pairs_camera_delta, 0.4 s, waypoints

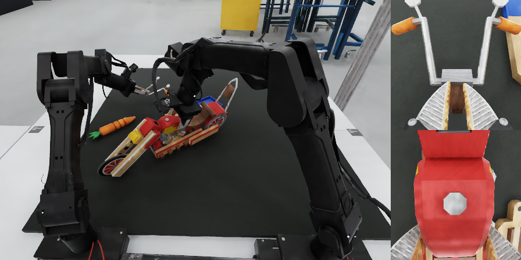R -59 -31 673, -33 66 68, -56 -72 42, 42. L -233 -169 910, 64 15 75, 59 52 -62, 11. Camera 566, -1 -75 -66

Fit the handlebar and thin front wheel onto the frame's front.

R: position x=+5 y=-14 z=-19 rotation rx=-2.4 ry=+0.0 rz=-1.3 grip=-42 | L: rotation rx=+0.0 ry=-0.1 rz=-0.2 grip=-11
